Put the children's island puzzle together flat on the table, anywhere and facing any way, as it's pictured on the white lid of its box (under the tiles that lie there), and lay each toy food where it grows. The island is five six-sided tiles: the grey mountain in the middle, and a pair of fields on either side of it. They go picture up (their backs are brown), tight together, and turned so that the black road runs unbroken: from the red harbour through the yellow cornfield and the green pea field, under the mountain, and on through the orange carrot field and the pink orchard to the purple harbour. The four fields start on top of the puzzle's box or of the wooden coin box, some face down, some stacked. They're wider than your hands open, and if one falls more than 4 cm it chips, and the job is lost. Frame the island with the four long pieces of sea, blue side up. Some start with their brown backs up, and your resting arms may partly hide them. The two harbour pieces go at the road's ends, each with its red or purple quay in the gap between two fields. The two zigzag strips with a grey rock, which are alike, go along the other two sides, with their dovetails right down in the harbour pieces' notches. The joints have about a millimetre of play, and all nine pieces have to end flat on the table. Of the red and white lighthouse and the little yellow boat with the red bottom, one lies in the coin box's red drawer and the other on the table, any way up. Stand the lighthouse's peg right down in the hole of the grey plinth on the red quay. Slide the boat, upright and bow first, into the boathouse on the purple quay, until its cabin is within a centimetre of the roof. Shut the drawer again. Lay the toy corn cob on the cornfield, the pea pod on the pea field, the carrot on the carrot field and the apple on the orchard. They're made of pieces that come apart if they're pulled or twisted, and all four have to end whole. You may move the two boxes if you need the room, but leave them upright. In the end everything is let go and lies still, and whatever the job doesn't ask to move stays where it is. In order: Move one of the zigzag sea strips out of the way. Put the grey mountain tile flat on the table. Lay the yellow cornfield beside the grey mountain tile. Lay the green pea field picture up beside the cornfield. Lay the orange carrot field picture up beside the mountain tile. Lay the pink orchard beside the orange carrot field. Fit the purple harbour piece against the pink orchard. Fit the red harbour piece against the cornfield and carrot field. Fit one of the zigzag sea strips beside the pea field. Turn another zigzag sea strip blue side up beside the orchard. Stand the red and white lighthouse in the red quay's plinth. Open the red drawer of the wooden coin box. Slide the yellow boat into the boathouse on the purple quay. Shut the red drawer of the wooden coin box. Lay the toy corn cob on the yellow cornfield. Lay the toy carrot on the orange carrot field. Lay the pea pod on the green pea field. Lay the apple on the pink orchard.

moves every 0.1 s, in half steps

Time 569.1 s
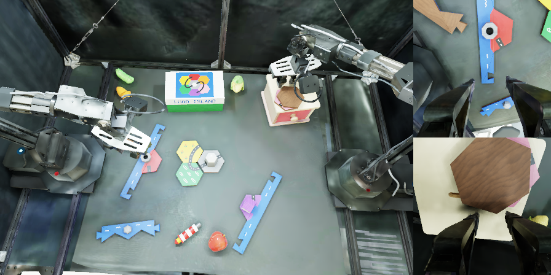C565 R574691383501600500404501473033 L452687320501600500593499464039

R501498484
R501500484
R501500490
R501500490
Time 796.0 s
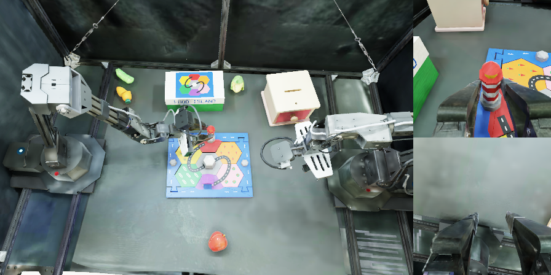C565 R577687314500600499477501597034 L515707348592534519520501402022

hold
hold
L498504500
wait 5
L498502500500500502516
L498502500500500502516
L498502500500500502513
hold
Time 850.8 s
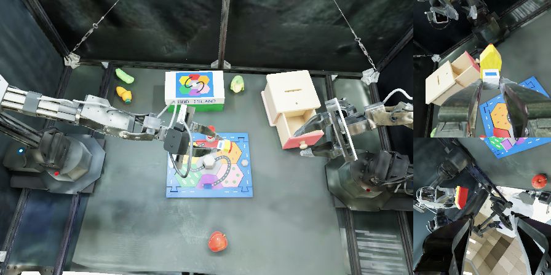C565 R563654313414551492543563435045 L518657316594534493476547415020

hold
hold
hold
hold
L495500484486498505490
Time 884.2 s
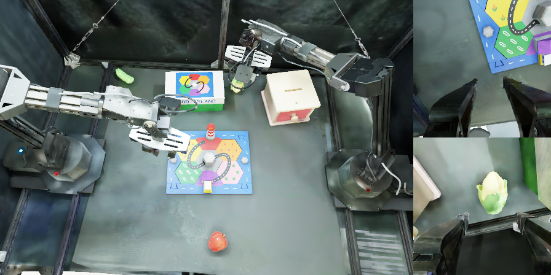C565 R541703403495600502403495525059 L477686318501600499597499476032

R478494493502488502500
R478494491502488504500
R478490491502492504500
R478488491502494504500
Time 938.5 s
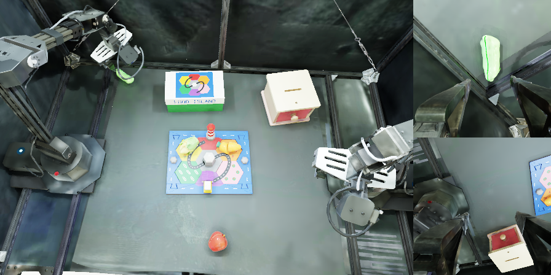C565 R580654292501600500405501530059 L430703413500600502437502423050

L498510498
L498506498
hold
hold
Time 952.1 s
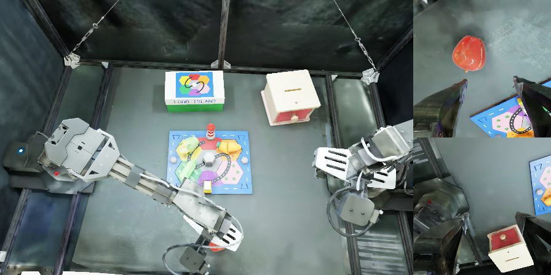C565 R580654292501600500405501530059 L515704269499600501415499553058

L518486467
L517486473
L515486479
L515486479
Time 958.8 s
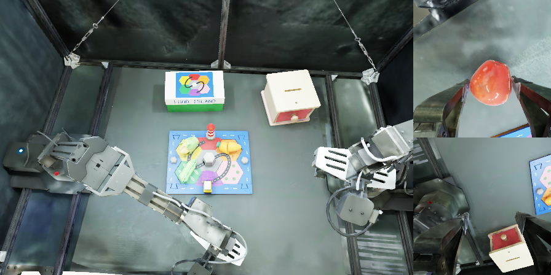C565 R580654292501600500405501531059 L519717262500600501415499553053

hold
hold
L500476500
L500452500
L502414498498494498500
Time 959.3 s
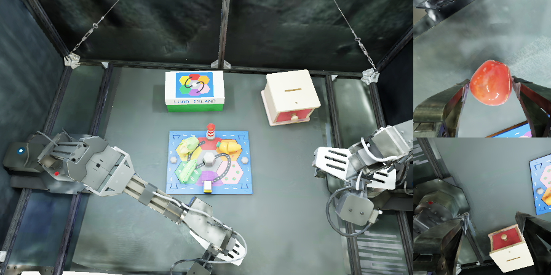C565 R580654292501600500405501531059 L517715262497600502415497553053

L506384496498490496500
L510360505496486494500
L513352513496484492500
L519368547496482492500
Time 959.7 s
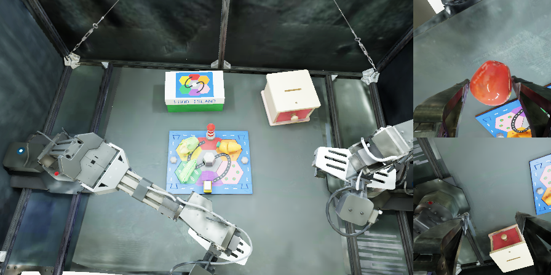C565 R580654292501600500405501531059 L517697263497600502412496547053

L524386577498480492500
L529416597498480492500
L529440601498482494500
L525454591498486494500
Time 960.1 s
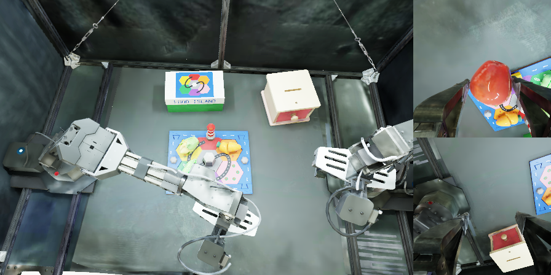C565 R580654292501600500405501531059 L521688277497600501407497537053

L521464585498488494500
L519472585498488496500
L517476585498488496500
L517482589500486496500
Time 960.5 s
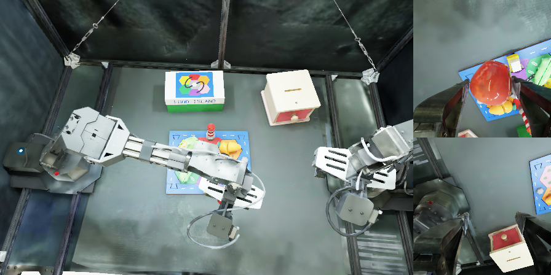C565 R580654292501600500405501531059 L524686291497600501405497531053

L517484589500486494500
L517486585500486496500
L517496585500486496500
L517508585500488496500
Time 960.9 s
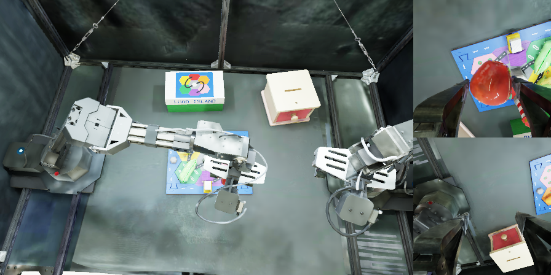C565 R580654292501600500405501531059 L527688304498600500403498524053

L516516581500488496500
L513536565500488496500
L509556550500488498500
L506564536500488500500
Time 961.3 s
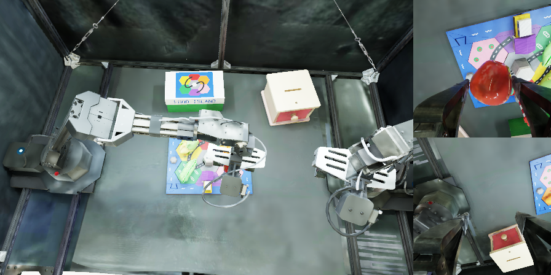C565 R580654292501600500405501531059 L529694314500600500402500518053

L503570524500488500500
L503568516500488500500
L503560512500488500500
L501550512500490500500
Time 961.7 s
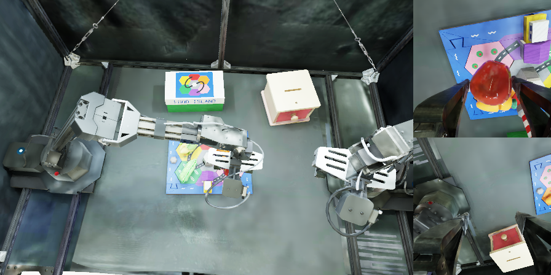C565 R580654292501600500405501531059 L529705315499600500401500512053

L499534512500492500500
L499528510
L501524510
L501524510
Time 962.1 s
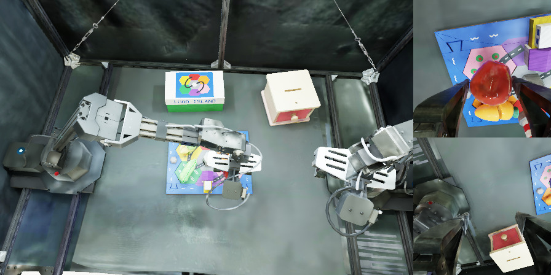C565 R580654292501600500405501531059 L529710315500600500401500510053

L501522510
L501522510
L501518510
L501514510
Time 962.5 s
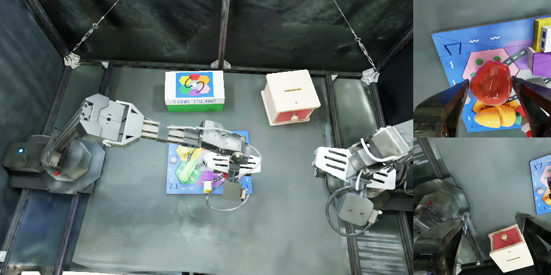C565 R580654292501600500405501531059 L530713315500600500401500510053

L499512510
L499512510
L499510510
L499508510500498502514
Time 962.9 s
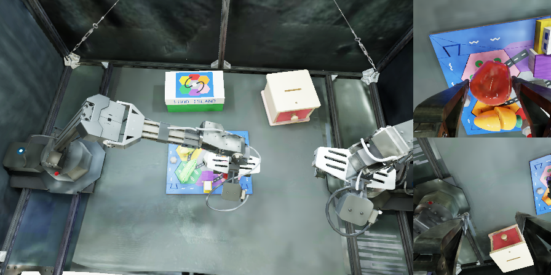C565 R580654292501600500405501531059 L529714315500600500401500510054

L501504510500498500507
L501502510500498500505
L501502510
L501502510
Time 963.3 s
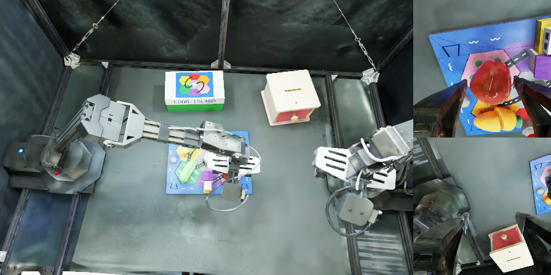C565 R580654292501600500405501531059 L529715315500600500401500510059

L500502508
L500502506
hold
hold
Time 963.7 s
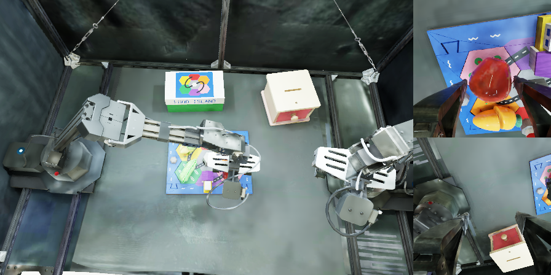C565 R580654292501600500405501531059 L529715316499600500400499509059

hold
L500494500
L500486502
L500482502
L504478502
L504454500
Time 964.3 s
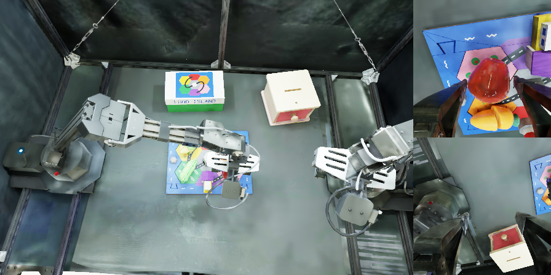C565 R580654292501600500405501531059 L528715316497600500400497509059

L506432500
L484420501
L464410502500500492500
L434412503500500494500
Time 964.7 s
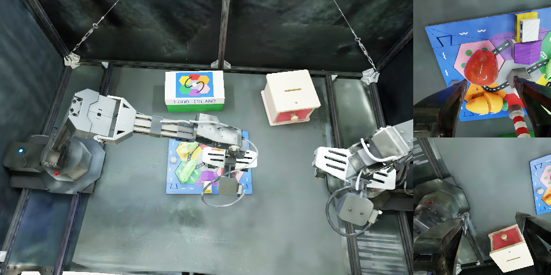C565 R580654292501600500405501531059 L524705317498600500400498509059

L414418503
L406422503
L402424501
L400428501
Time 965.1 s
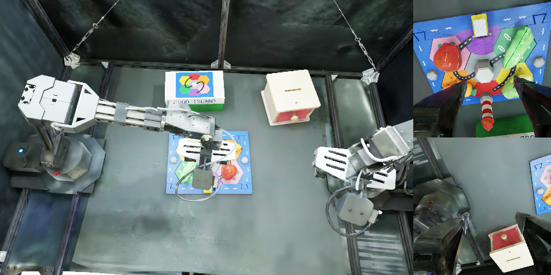C565 R580654292501600500405501531059 L507693318498600500400498509059

L398430501
L398432499502500498500
L398436499
L398436499
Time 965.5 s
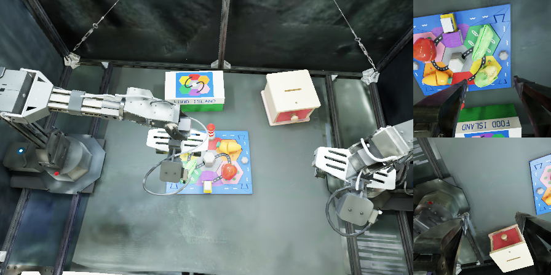C565 R580654292501600500405501531059 L490681319500600500400500508059

L398438497
L434460495
L468486496
L490500495
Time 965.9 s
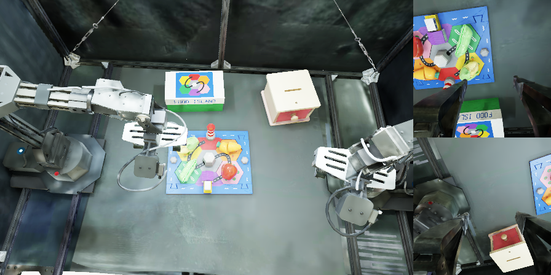C565 R580654292501600500405501531059 L479674319500600500400500508059

L496504496
L498502494
L498502494
L500502496
hold
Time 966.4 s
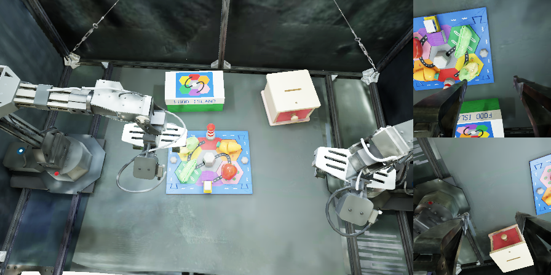C565 R580654292501600500405501531059 L479675319500600501400500509059

hold
hold
hold
hold
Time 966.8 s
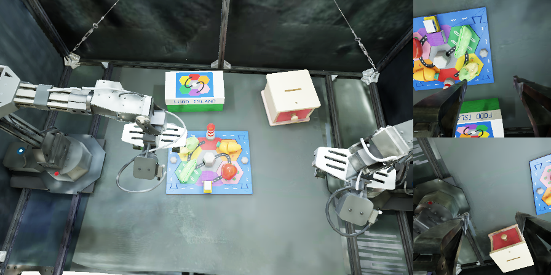C565 R580654292501600500405501531059 L479675319500600501400500509059

hold
hold
hold
hold
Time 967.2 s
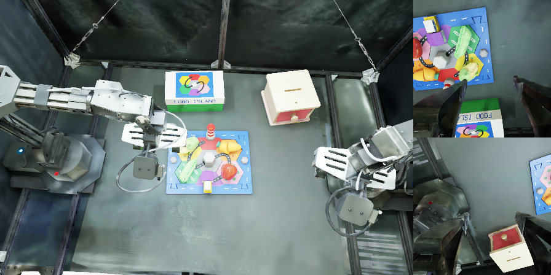C565 R580654292501600500405501531059 L479675319500600501400500509059

hold
hold
hold
hold
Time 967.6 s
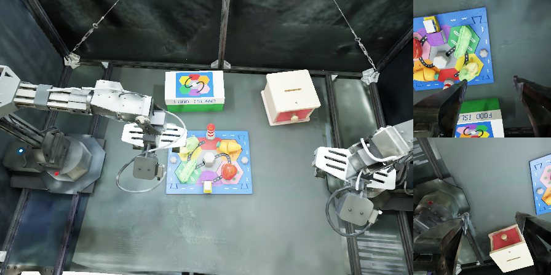C565 R580654292501600500405501531059 L479675319500600501400500509059

done
